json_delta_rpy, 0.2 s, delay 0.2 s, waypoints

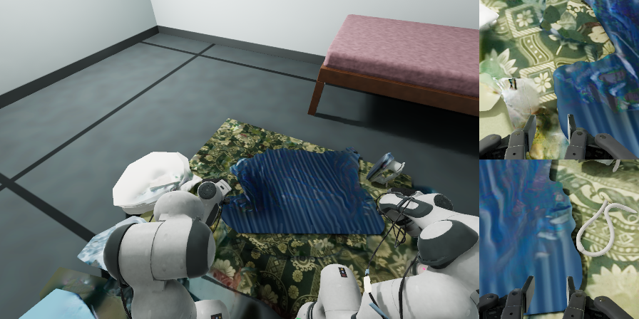R 405 -693 130, 37 -7 -93, -21 -98 -1, 42. L 525 154 132, 38 -4 -93, -9 -100 0, 42. Camera -53 72 1128, 66 -4 -75, -7 -100 -1

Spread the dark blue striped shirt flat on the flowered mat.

{"right": {"position": {"x": 4.3, "y": -28.5, "z": -29.6}, "rotation": {"roll": -0.2, "pitch": 0.3, "yaw": -0.8}, "grip": 0.42}, "left": {"position": {"x": 11.8, "y": -8.2, "z": -29.0}, "rotation": {"roll": -0.1, "pitch": 0.3, "yaw": -0.4}, "grip": 0.42}}
